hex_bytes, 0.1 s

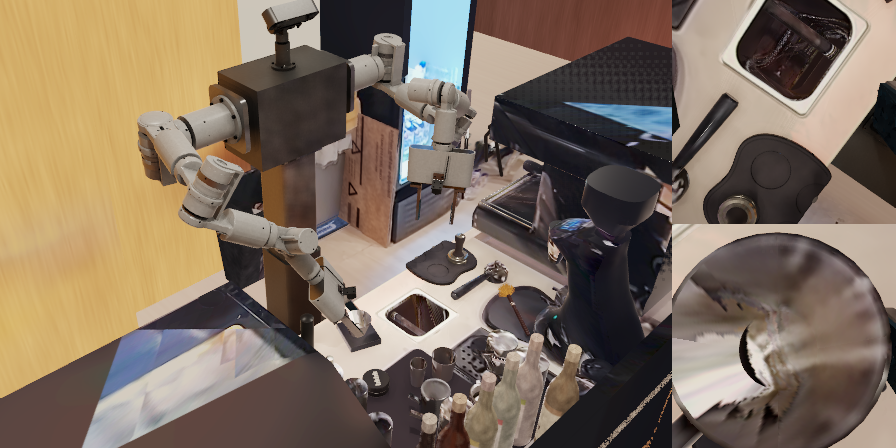R 54 1224 1339, 57 82 1, 3 0 -100, 70. L 255 995 1488, -5 97 -24, -97 0 23, 78. Base. Camera 1282, 0 56 83, 100 0 0

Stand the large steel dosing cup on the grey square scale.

7F57FF80E800800800A098008008008008008002C9800800800
